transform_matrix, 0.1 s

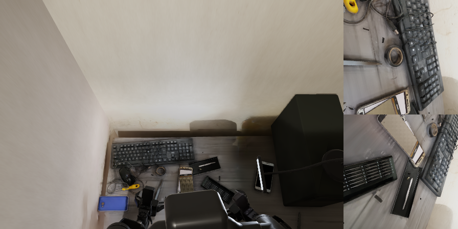R 182 -198 57, 61 43 -67, 57 -82 0, 107. L 226 138 72, 66 -20 -73, -29 -96 0, 107. Camera 8 44 1336, 44 -2 -90, -7 -100 -2
right matrix: 0.548 0.574 0.609 0.182 0.385 -0.819 0.426 -0.198 0.743 0.001 -0.669 0.057; gripper: 0.107
left matrix: 0.696 -0.291 0.657 0.226 -0.210 -0.957 -0.202 0.138 0.687 0.003 -0.727 0.072; gripper: 0.107

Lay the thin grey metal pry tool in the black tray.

left matrix: 0.688 -0.364 0.628 0.202 -0.271 -0.931 -0.243 0.140 0.674 -0.003 -0.739 0.060
